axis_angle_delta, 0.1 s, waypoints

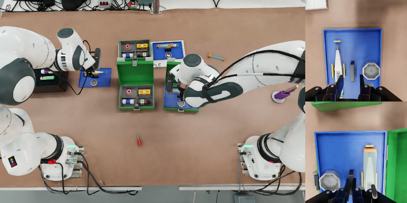R 291 -133 68, -2 -1 -100, 100 -9 -2, 9. L 445 401 63, 0 0 -100, -100 0 0, 33. Camera -99 25 1034, 35 1 -94, 0 -100 -1

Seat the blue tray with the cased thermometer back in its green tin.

right position: -0.1 -0.5 0.5; rotation: 0.07 -0.99 -0.15 0.5; gripper: 0.0
left position: 0.0 0.0 0.1; rotation: 0.88 -0.01 0.48 0.3; gripper: 3.4
